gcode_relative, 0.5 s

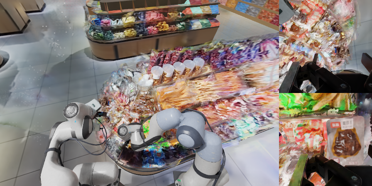R 312 158 114, 23 -6 -97, -95 18 -24, 87. L 344 367 443, 45 -1 -89, -3 100 -3, 88. Camera -94 57 1214, 65 2 -76, 4 -100 0

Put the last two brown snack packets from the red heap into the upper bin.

T1 G91 G1 X3.9 Y-1.5 Z-11.3 A0.0 B0.0 C0.0 S87.8
